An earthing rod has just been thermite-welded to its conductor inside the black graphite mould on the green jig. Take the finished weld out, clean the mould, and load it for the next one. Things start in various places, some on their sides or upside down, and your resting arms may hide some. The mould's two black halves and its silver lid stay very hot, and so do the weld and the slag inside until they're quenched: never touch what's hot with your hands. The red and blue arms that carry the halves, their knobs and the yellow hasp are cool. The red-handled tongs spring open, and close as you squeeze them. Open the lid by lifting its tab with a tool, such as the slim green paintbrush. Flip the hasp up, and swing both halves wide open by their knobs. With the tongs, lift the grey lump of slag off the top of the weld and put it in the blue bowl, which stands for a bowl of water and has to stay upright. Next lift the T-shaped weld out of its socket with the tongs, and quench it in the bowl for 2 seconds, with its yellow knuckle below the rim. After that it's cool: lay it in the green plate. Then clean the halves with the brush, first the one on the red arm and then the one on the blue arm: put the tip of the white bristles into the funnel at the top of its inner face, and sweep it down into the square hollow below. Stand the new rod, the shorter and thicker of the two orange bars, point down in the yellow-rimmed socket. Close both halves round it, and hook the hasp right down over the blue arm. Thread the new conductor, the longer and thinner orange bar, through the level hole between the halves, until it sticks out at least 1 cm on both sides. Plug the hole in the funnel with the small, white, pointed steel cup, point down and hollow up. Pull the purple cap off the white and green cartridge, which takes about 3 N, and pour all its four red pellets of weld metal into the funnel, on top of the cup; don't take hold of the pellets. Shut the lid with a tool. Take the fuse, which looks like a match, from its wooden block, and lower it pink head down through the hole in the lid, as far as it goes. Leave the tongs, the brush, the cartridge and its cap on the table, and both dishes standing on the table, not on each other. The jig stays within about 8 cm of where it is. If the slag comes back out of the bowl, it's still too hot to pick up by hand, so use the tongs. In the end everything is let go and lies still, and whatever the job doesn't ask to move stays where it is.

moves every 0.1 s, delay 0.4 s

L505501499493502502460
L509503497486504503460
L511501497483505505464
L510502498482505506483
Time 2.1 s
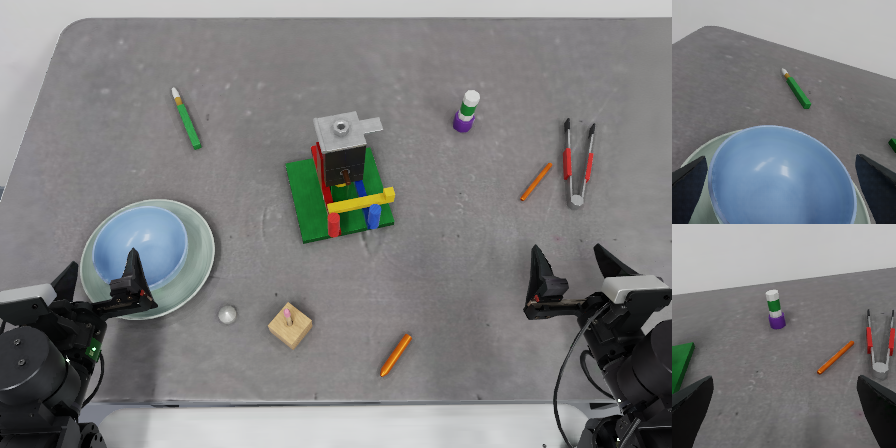C563 R574642318486522597598517510085 L424647316497525597596474510084

L510503499482505508494
L510502500482505508500
L510503502483505509500
L511503503483506509500
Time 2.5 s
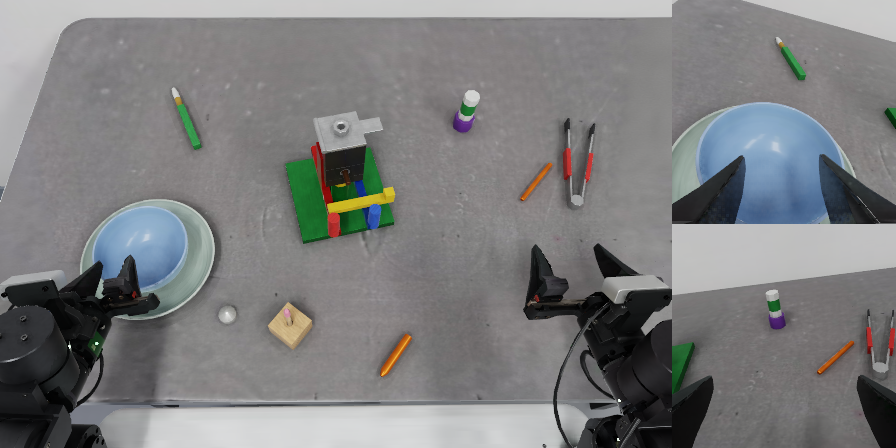C563 R574642318486522597598517510085 L428648315501542591597479508038

L511504503483506510500
L512504504484506510500
L512506504484507511500
L513507505485507511500
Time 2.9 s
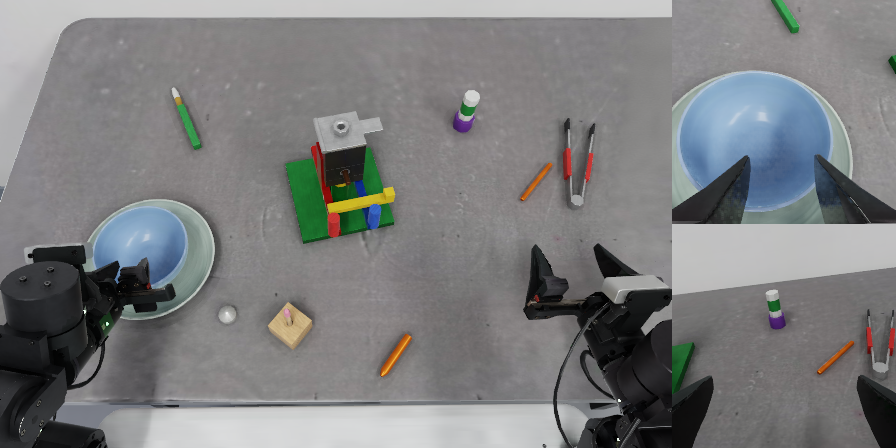C563 R574642318486522597598517510085 L433650316504563578599489504035

L513508505485507512500
L514509505485507512500
L510512506489506510500
L506514506492504508500
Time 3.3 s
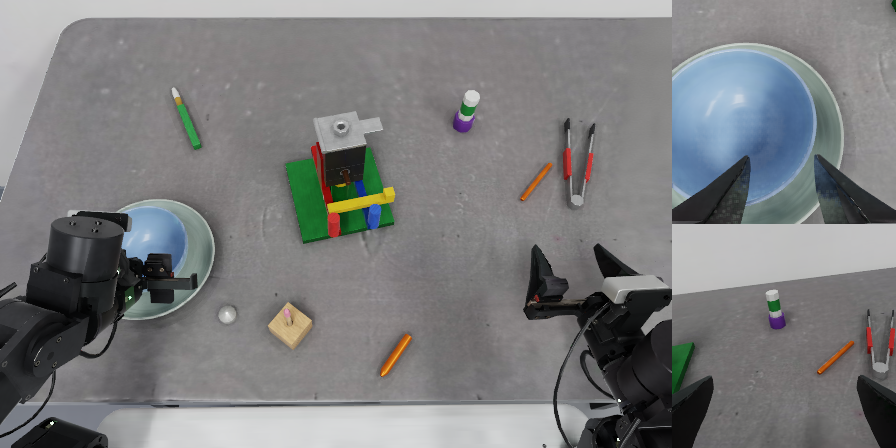C563 R574642318486522597598517510085 L438652317502579562600501496035

L503512507495503506500
L503506507497502504500
L502504507
L500504507
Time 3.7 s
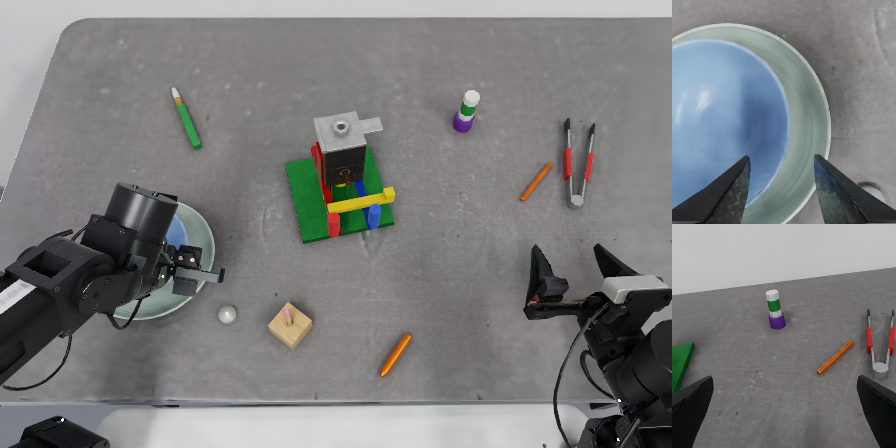C563 R574642318486522597598517510085 L443657319496588547598511486035

L499505506
L499507505
L499507505
L499506505
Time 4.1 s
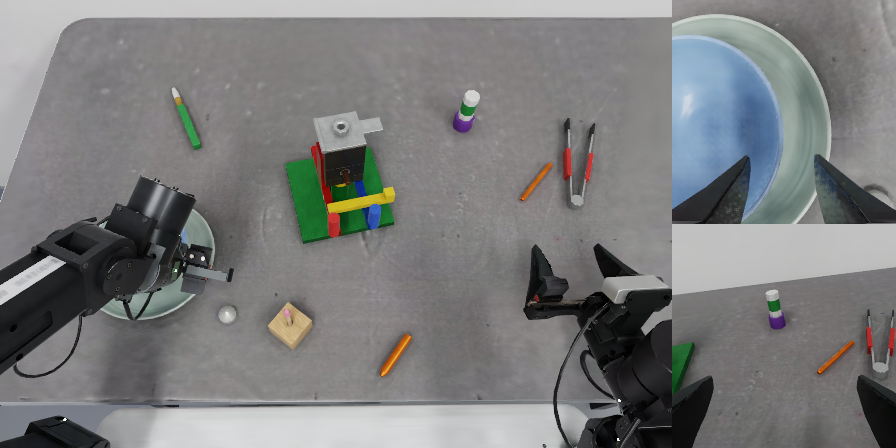C563 R574642318486522597598517510085 L444660321494590542598514483035

L499504503
L499502502
hold
hold
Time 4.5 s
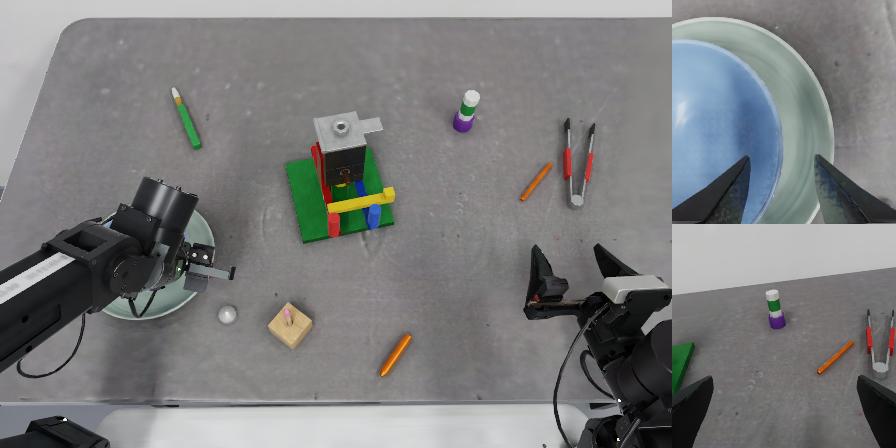C563 R574642318486522597598517510085 L444663322494590543597515483035

hold
L499504503
L500507506
L500508507
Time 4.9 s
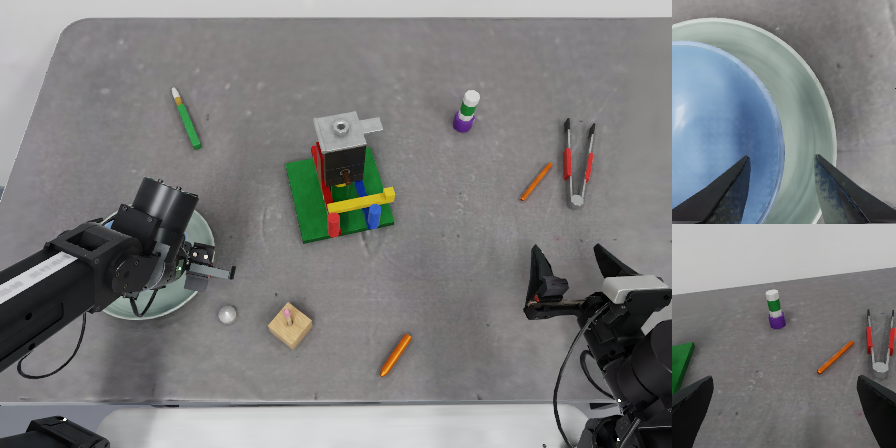C563 R574642318486522597598517510085 L444663323494590543597515483035

L500509507501501501500
L500506504
L500502502
L499500501500500501465
L499500501500499501465
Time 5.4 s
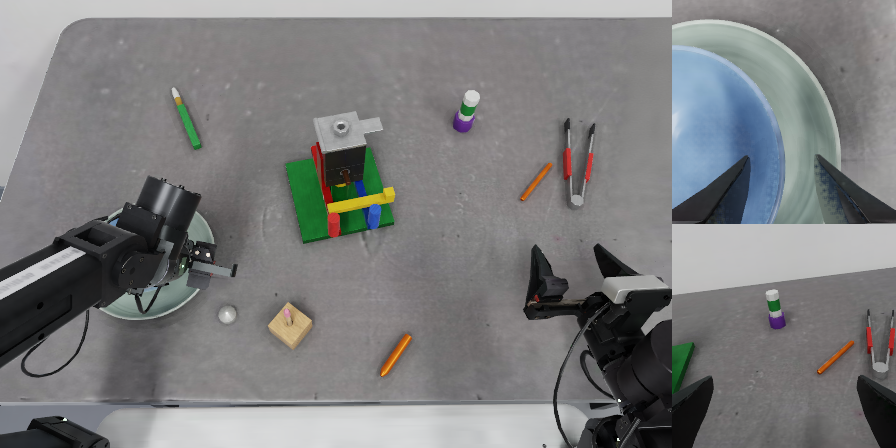C563 R574642318486522597598517510085 L444666325493590543597515483035

L499500501500499501480
hold
hold
hold
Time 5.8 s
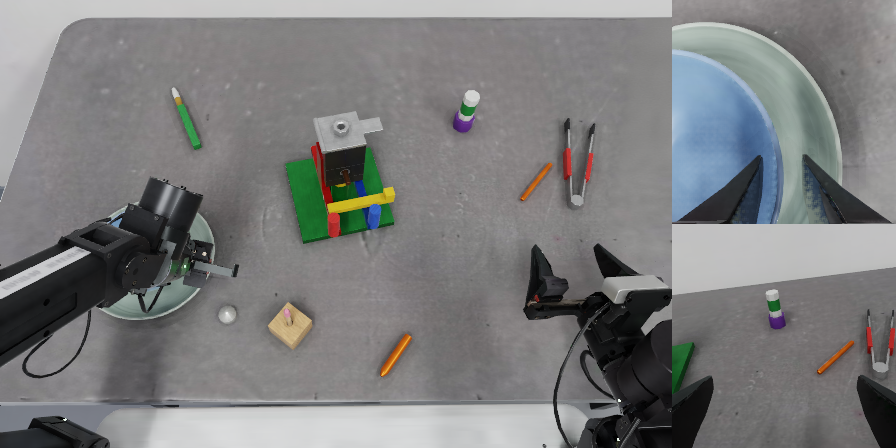C563 R574642318486522597598517510085 L444667325493590543597516482012

L501494499
L501487499
L500479500
L500476500
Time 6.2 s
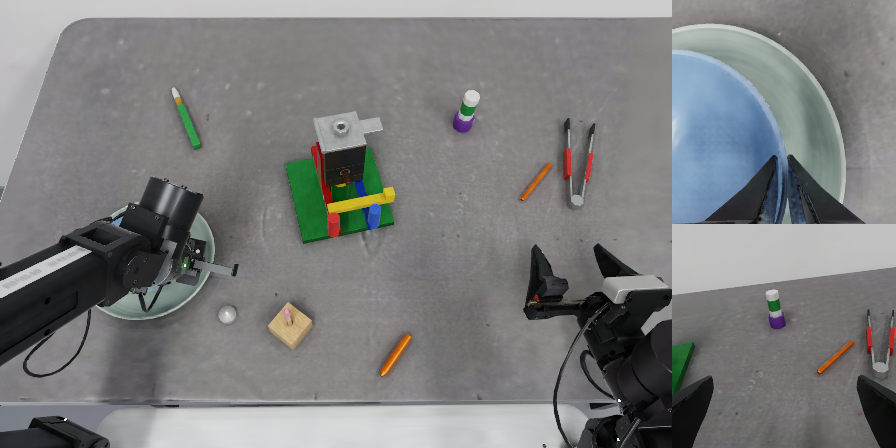C563 R574642318486522597598517510085 L444667326492590544597517483004

L499473499
L499471498
L499481499
L499493499
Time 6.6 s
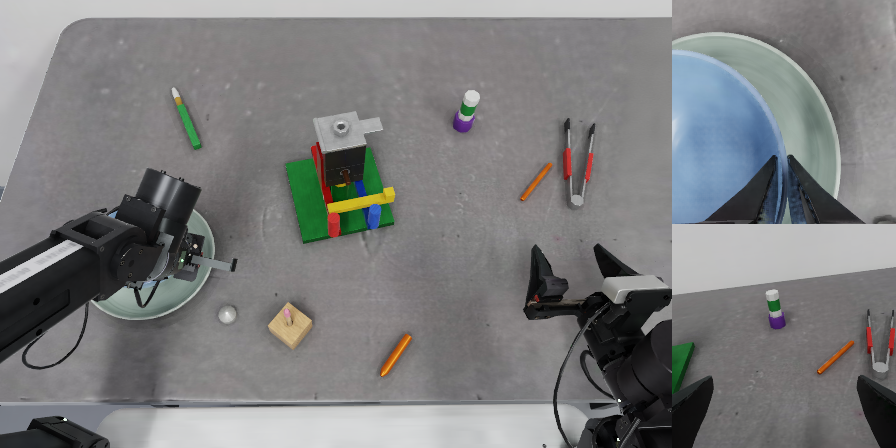C563 R574642318486522597598517510085 L444662326493590543597516483004

hold
hold
L500498501
hold
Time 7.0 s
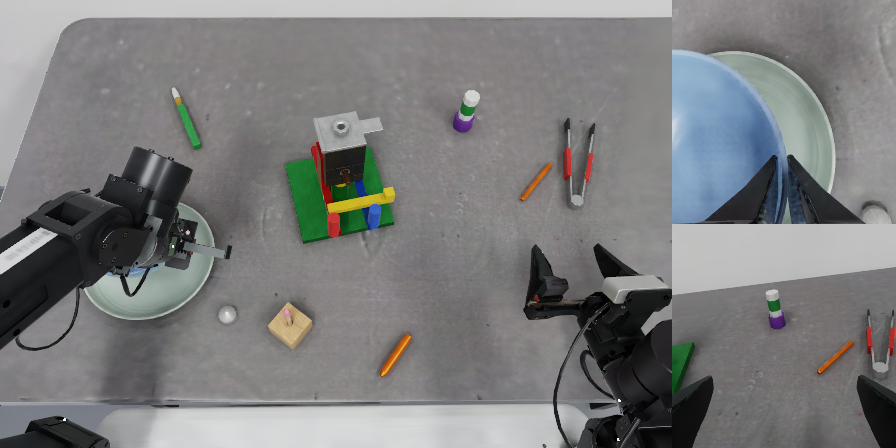C563 R574642318486522597598517510085 L444654326493590543597516483004

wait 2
R510493499497504498500 L512492495500505500497
R521487498494509497500 L524485489500510500497
R526482498493511496500 L530481486500512500497
R526484496492511496500 L529482485499512500497
R526485495492511496500 L528483484499512500497
R526485494492511496500 L528484484499512501497
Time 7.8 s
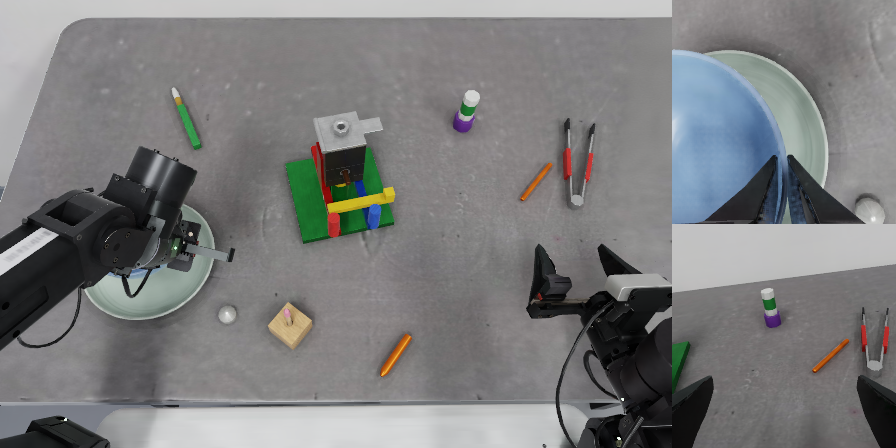C563 R576641317490524596598516507085 L447652324495590543596516479004

R526485493491511496500 L530486485499512501497
R526485492491512497500 L531487487499511501497
R526485492491512497500 L531488488499511501497
R525485490491511498500 L532491489500511501497
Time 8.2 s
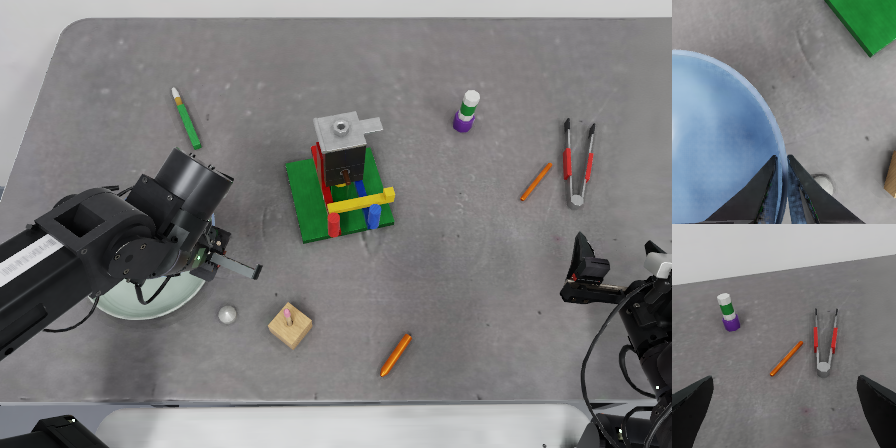C563 R584634316503532595599512493085 L458645320502590544592516464004

R525484489491511498500 L533494490500511501497
R523485489490511499500 L534495491500511501497
R514492493493506499500 L535496492500511500497
R506499496497503499500 L536498492500511500497
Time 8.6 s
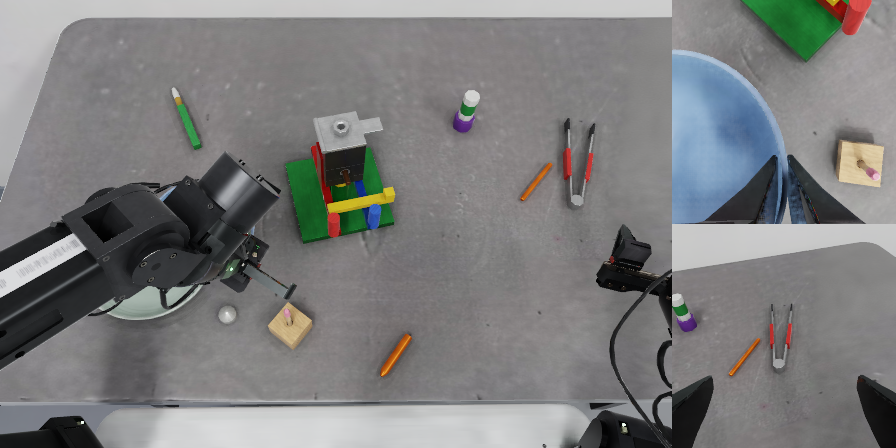C563 R595627314520542588597506475085 L473638314510590542584515447004

R501502499 L537500493500511500497
L538501493500511500497
L539500494500511500497
L539500493501512500497
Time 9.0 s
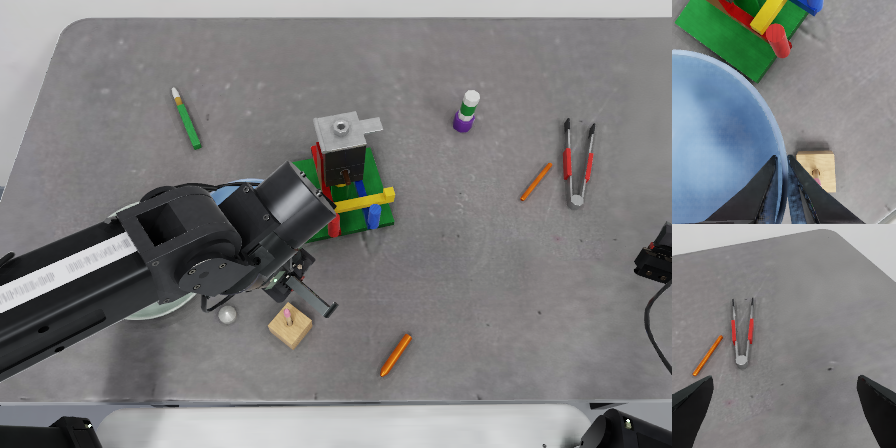C563 R603622311531550581593501464085 L485636312515590540576515437004

L539502493501512500497
L539504494500512500497
L539504495500512499497
L539507495500513499497
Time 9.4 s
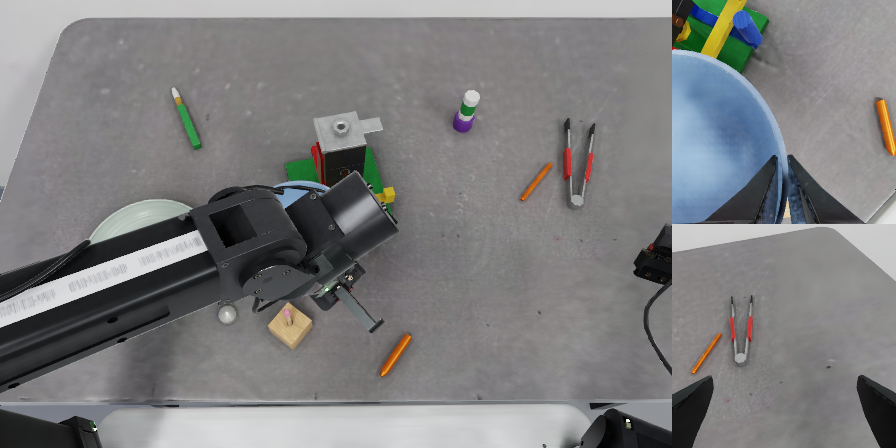C563 R603622310531550581593500464085 L499636309520591537566515427004

L539510495500513499497
L539512496500513500497
L537515497500513500497
L536518498500514499497
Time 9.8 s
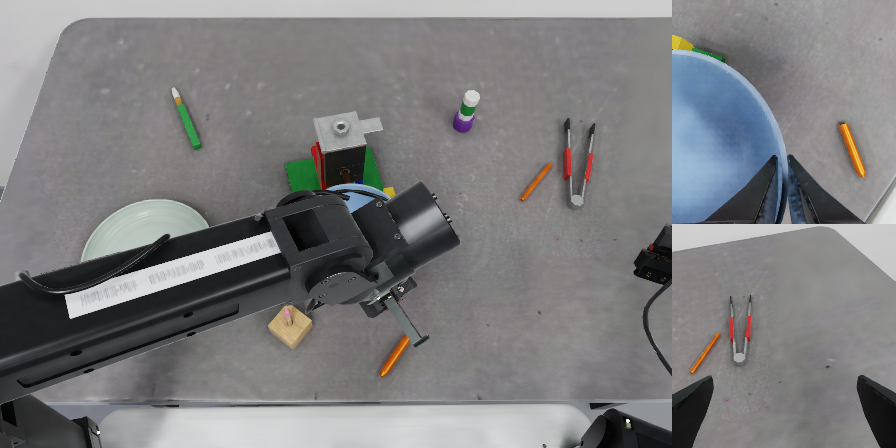C563 R603622310531550581593500464085 L516637307526590534553515417004

L536521499500514499497
L536522500501514499497
L535524500501514499497
L533525500500514499497
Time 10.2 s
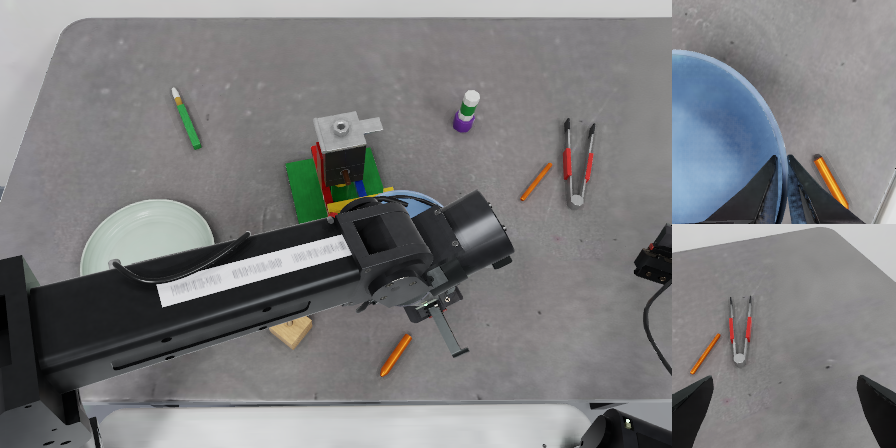C563 R603622310531550581593500464085 L530642306531590529539515409004

L532526500500513499497
L529524500500512499497
L524521499500510499497
L517515499500507499497
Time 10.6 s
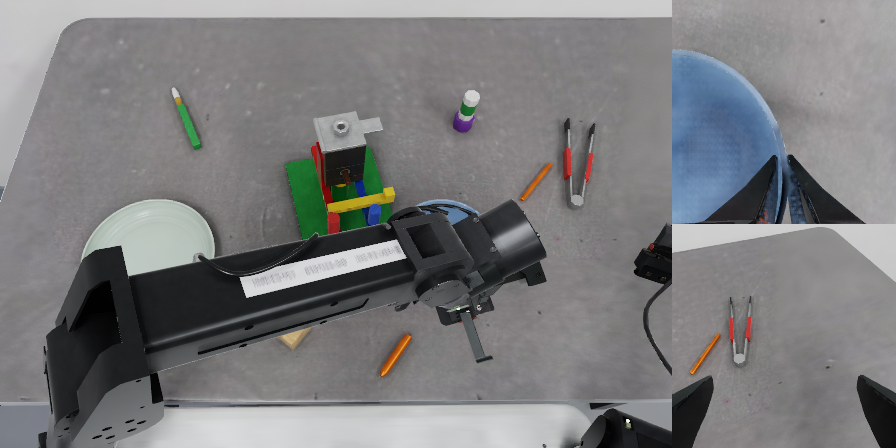C563 R603622310531550581593500464085 L542651306536590523524515404004

L511514499500505499497
L508515499500503499497
L506514499
L503515498
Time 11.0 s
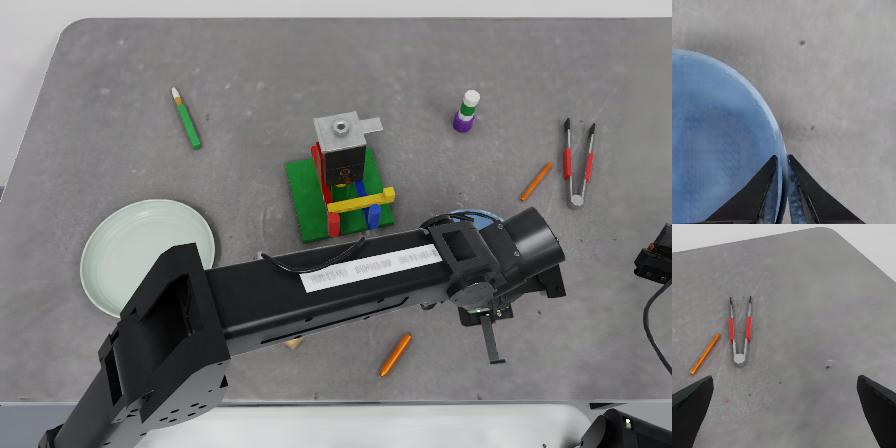C563 R603622310531550581593500464085 L551659307539590519511516402004

L502514498
L502513498
L502513498
L501514498
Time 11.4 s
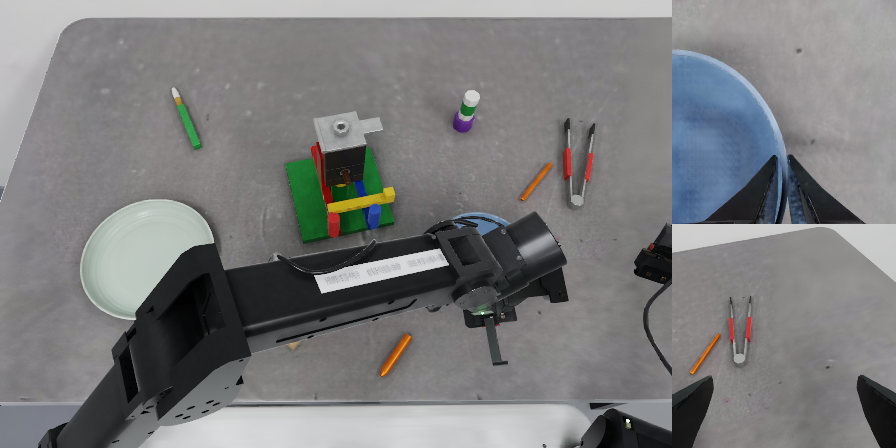C563 R603622310531550581593500464085 L554662307540590519509516402004

L501514498
L501512498
L502508498
L501506498
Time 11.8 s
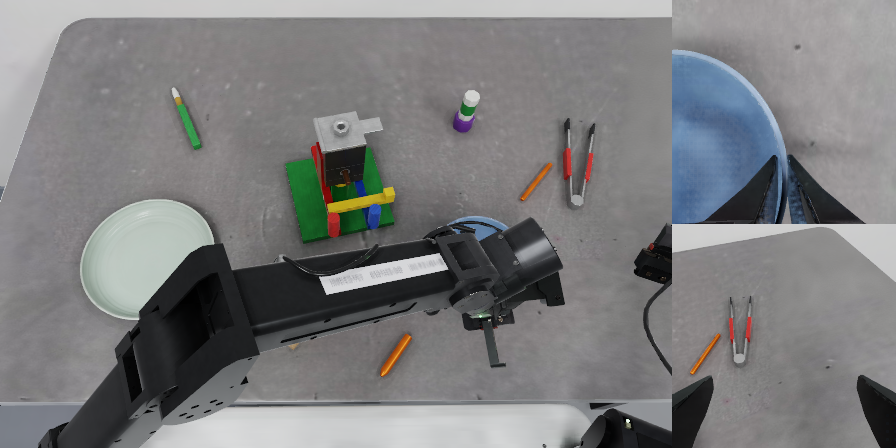C563 R603622310531550581593500464085 L554665307540590519509516402004

L501506498
L501506498
L501506498499502500531
L501506498499502500531
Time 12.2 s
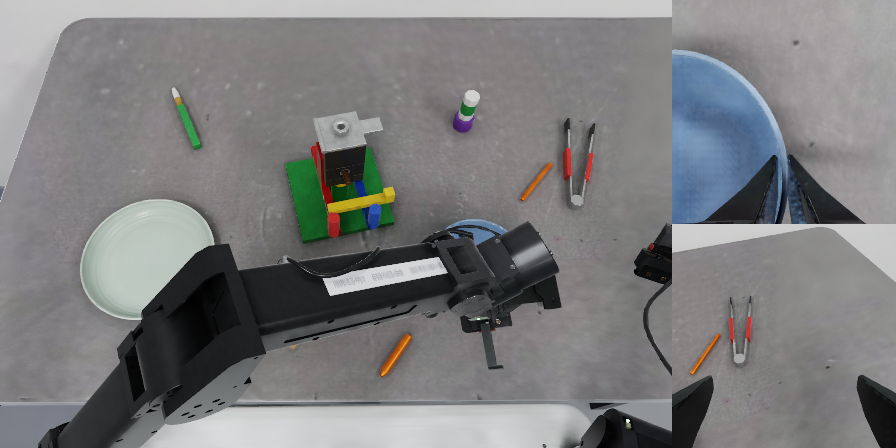C563 R603622310531550581593500464085 L554667307540590519509516402004

L500506498499501500522
L500506498499501501505
L500506498
L499506498
L499507497
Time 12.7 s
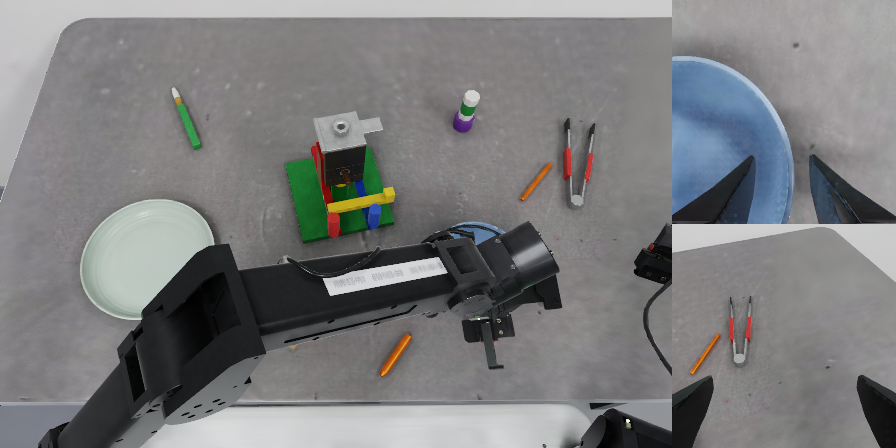C563 R603622310531550581593500464085 L554667307541589519508517402031

L499507497
L499507498
L499507497
L499507497
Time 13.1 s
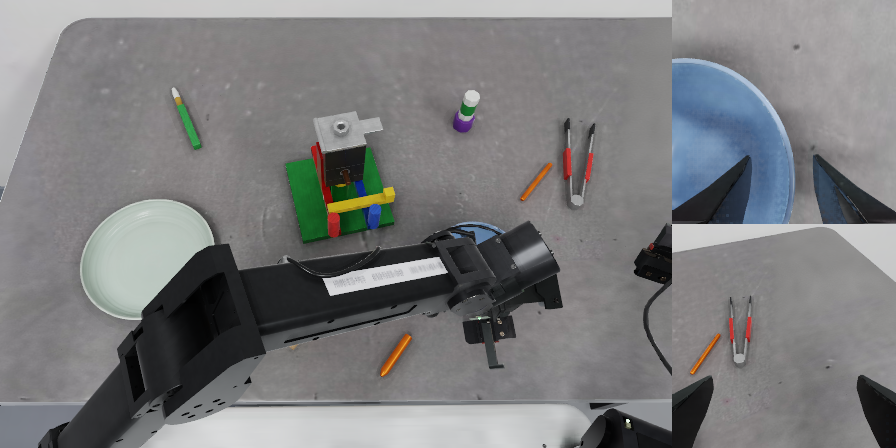C563 R603622310531550581593500464085 L554666307541589519508517402034

L499507498
L499507498
L498507498
L498507498
L499507498
L499507498
L499507498
L499507498
L499507498
L492492495
L486474492
L478460489
L474456488
L463462484
L456465481
L457474488498497500500
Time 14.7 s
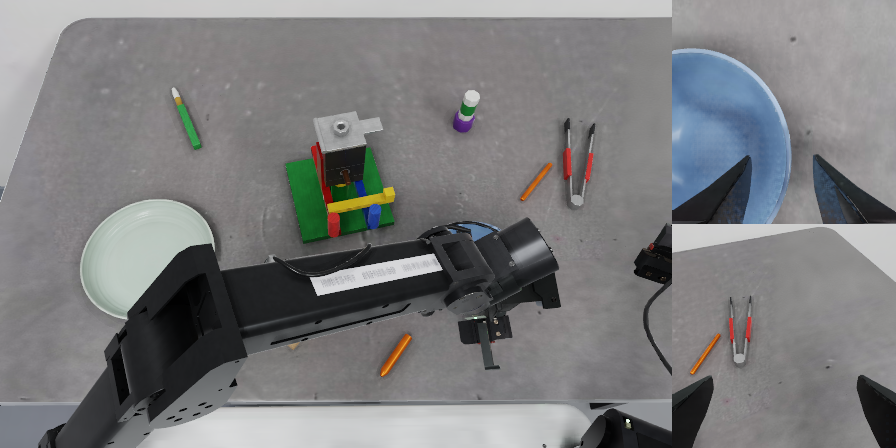C563 R603622310531550581593500464085 L551661306540590518508517402034

L462483496498494499500
L463489502498492500500
L476493502499494500500
L480496512500490500500
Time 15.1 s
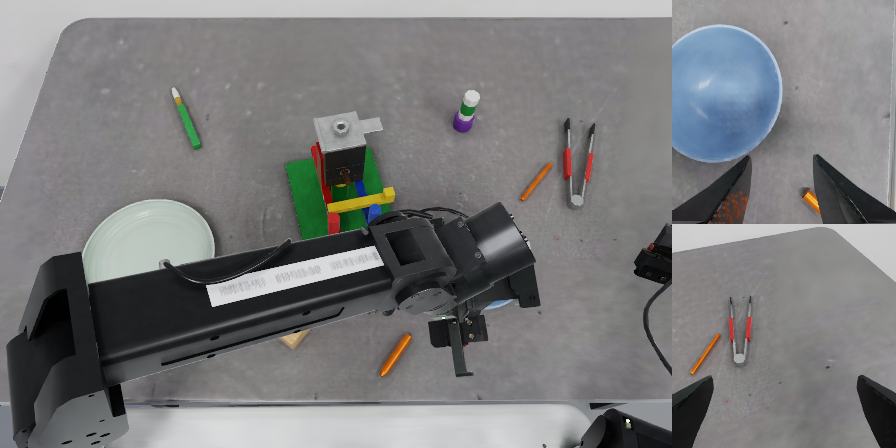C563 R603622310531550581593500464085 L537644301541589519508517402034

L478501523500485499500
L478500525500485499500
L481500528500484498500
L482503529500483498500
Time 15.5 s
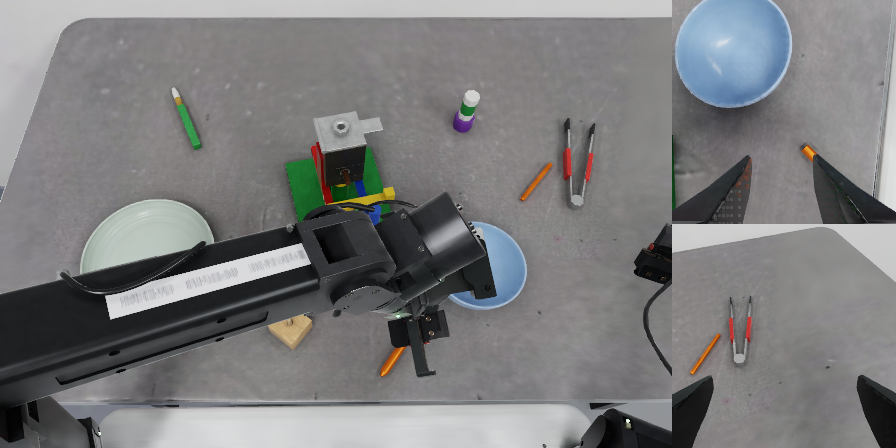C563 R603622310531550581593500464085 L526640300540589521516516402034

L484503525500485498500
L483503525501485498500
L481503528501483497500
L483503525501485498500
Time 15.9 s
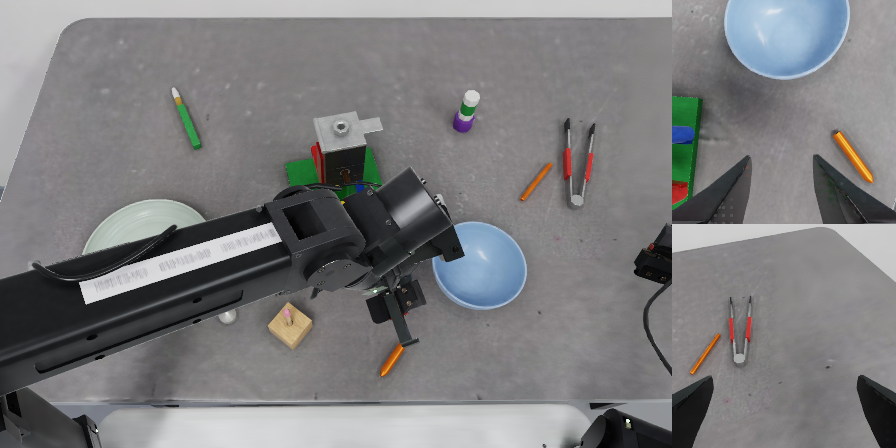C563 R603622310531550581593500464085 L518640310536589528534515407034

L481502525501484497500
L479503526501483497500
L481502523501485498500
L479502524502484498500
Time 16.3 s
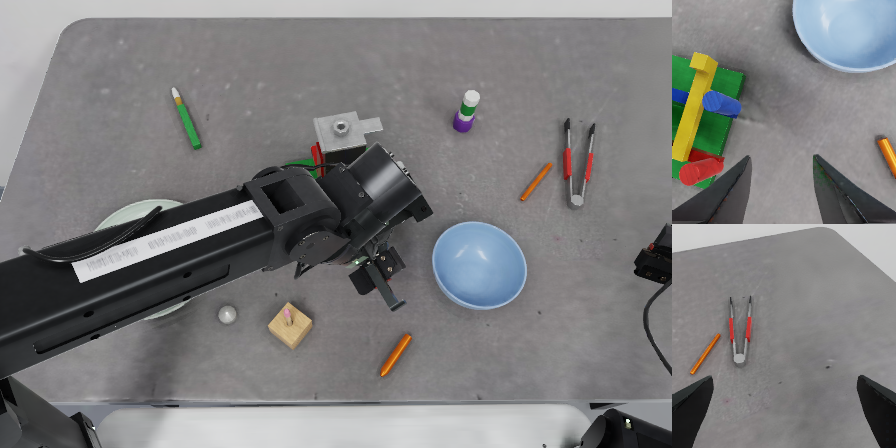C563 R603622310531550581593500464085 L511642320531589535552515416034

L476504524501483497500
L478503522502485497500
L477501522502485497500
L475501522502483497500
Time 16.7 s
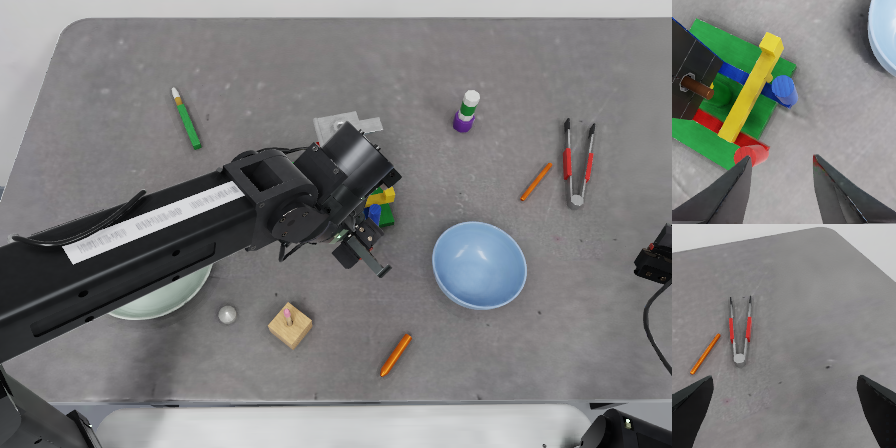C563 R603622310531550581593500464085 L503643328525588541567515427034

L477502519502485498500
L474502519502484498500
L472502520503483497500
L474501518503485497500
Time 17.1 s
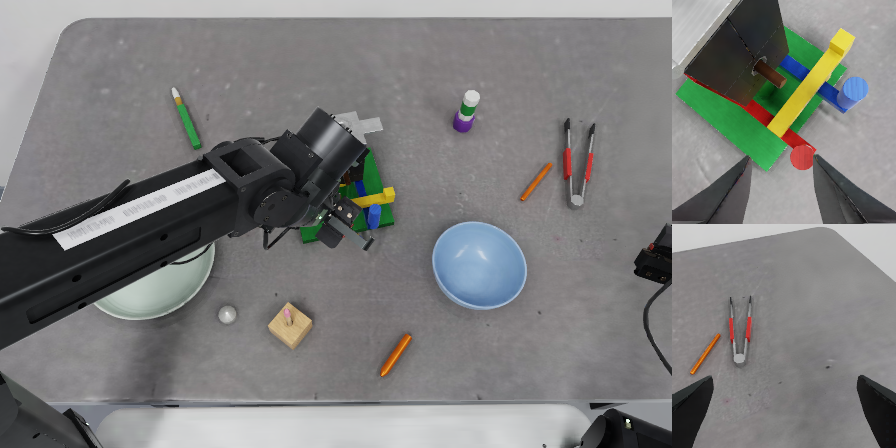C563 R603622310531550581593500464085 L495645336519587546580513441034

L473501517503484497500
L471502518503483497500
L473501516503485498500
L471501515503485498500
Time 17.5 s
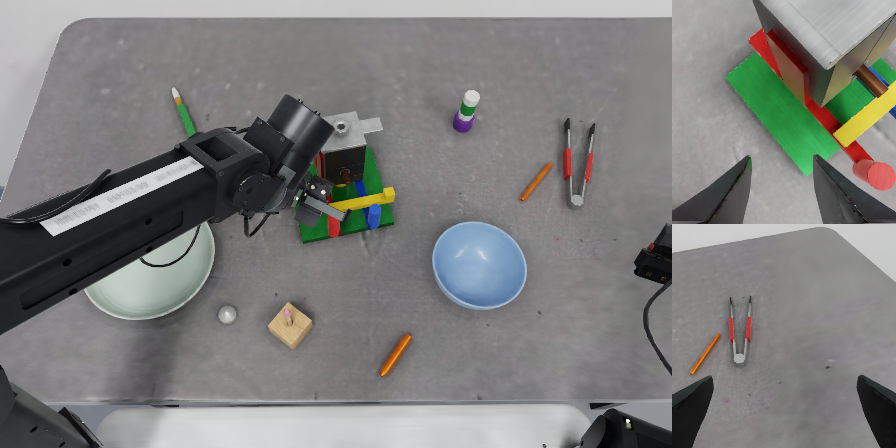C563 R603622310531550581593500464085 L485646343511585551590513459034

L468502515503483497500
L472501513503485498500
L470501512504484498500
L468501512504483497500
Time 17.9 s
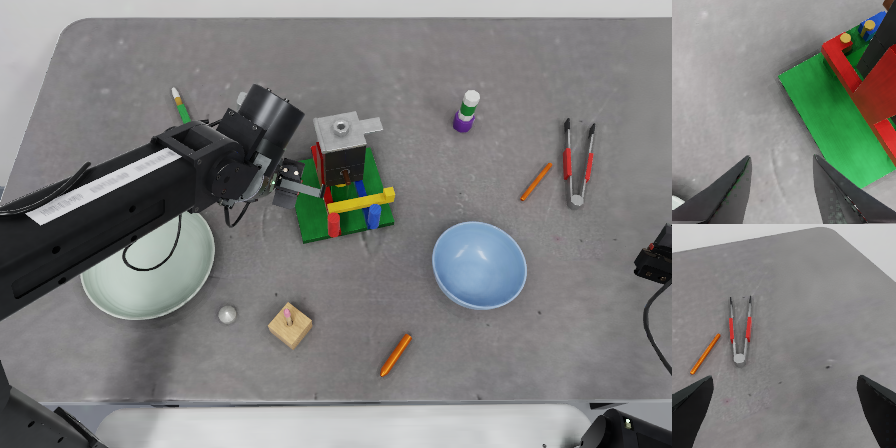C563 R603622310531550581593500464085 L475647348504584554597511476034

L470501510504485498500
L469500509504485498500
L467501509505483497500
L470500509504485498500
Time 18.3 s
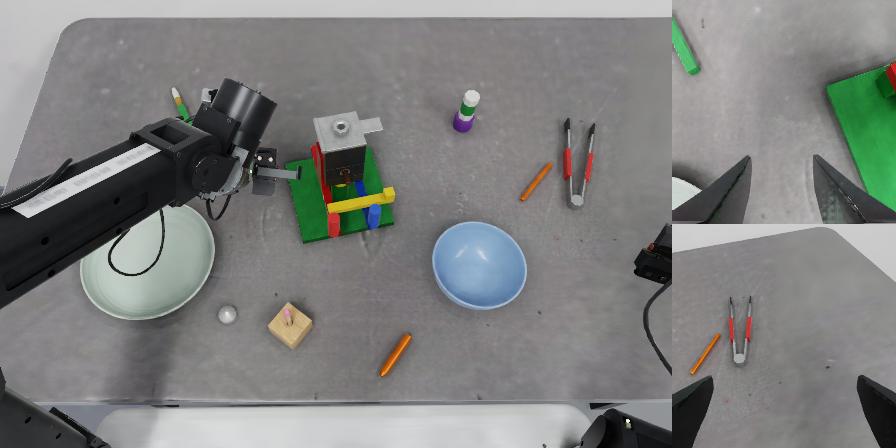C563 R603622310531550581593500464085 L464649352496583556600508495034

L470502511504485499500
L468505514505484498500
L470506513505485499500
L478510520504488499500
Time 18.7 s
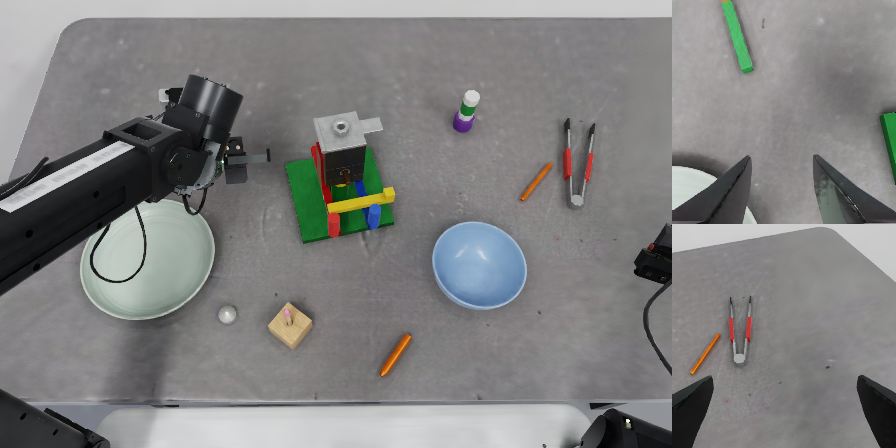C563 R603622310531550581593500464085 L452650356487581557599506515034

L486514528503490499500
L486516533503491499500
L490507521503494500500
L496509521502496500500
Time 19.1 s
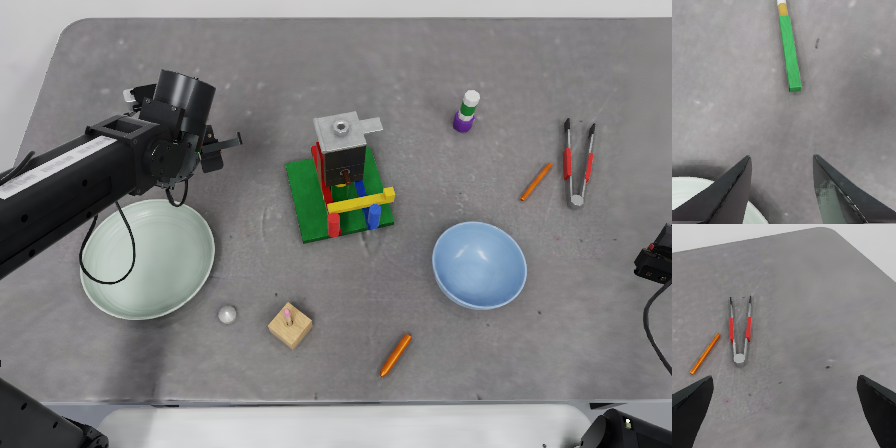C563 R603622310531550581593500464085 L442652360478579558595503532034

L500515527
L500522530
L499515521
L498512518
